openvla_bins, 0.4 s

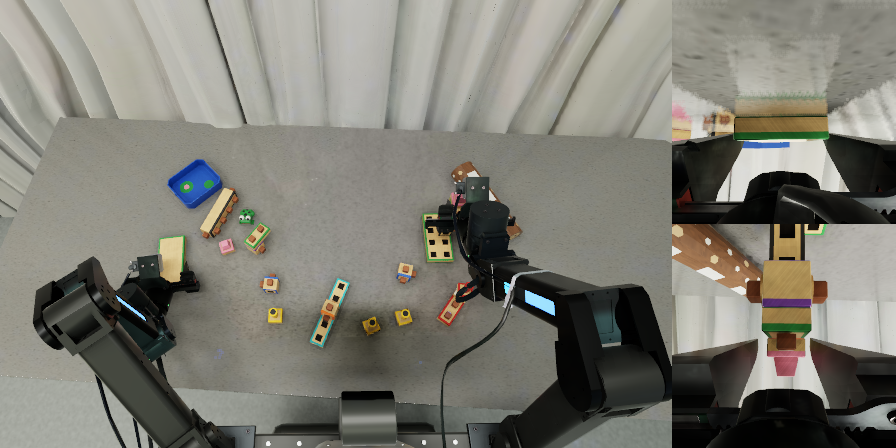R 266 -42 866, 3 -52 85, -100 0 4, 47. L -403 107 979, -10 -56 82, -99 11 -4, 80. Camera 936, -2 -43 -90

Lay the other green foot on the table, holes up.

128 128 128 128 128 128 142 128 128 128 127 128 127 70
